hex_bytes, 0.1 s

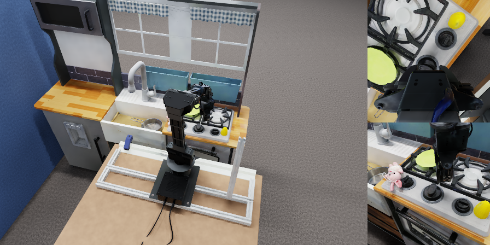R 91 808 863, 4 100 9, 29 7 -95, 36. Camera 895, 0 70 71, 100 0 0

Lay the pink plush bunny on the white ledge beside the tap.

7677467FD86983A5DA37B
